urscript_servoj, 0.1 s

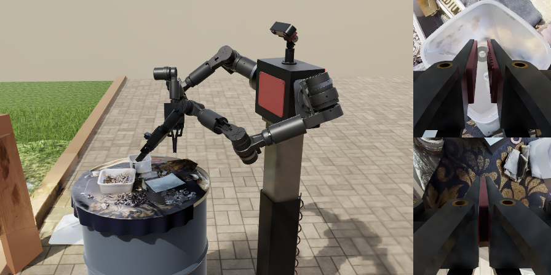R joints -50 65 83 -109 60 109 -11, 441 -120 100, 11 33 -94, 95 -33 0, 0. L joints 16 96 -39 -57 -35 62 -36, 607 -118 79, 46 -44 -77, -68 -73 1, 9. Camera 937 1676 838, -32 -88 -34, -94 34 0
servoj([-0.8797, 1.1305, 1.4462, -1.8994, 1.0555, 1.9037, -0.1961]) # right
rq_move(255) # right
servoj([0.2861, 1.6729, -0.6761, -0.9989, -0.6063, 1.0815, -0.6328]) # left
rq_move(227) # left

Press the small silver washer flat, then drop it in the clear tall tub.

servoj([-0.8789, 1.1114, 1.4334, -1.9010, 1.0730, 1.8837, -0.1868]) # right
servoj([0.2891, 1.6739, -0.6729, -0.9954, -0.6035, 1.0729, -0.6295]) # left
rq_move(238) # left
